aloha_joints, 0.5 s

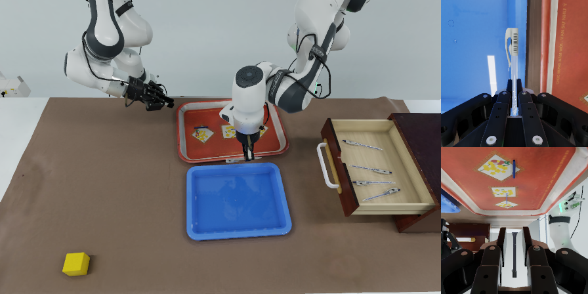R joints 6 -26 -3 -158 62 112 53, 327 -191 159, -8 83 -56, -100 -10 0, 20. L joints -11 18 -29 -106 16 120 44, 525 82 92, 3 9 -100, -100 -3 -4, 8. Camera 1049 -38 875, -59 3 -81, 2 100 2
[-0.198, 0.308, -0.514, -1.850, 0.274, 2.099, 0.768, 0.09, 0.103, -0.461, -0.045, -2.754, 1.084, 1.948, 0.926, 0.23]

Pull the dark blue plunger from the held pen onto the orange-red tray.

[-0.205, 0.502, -0.492, -1.724, 0.277, 2.173, 0.796, 0.00, 0.103, -0.461, -0.045, -2.754, 1.084, 1.948, 0.926, 0.23]
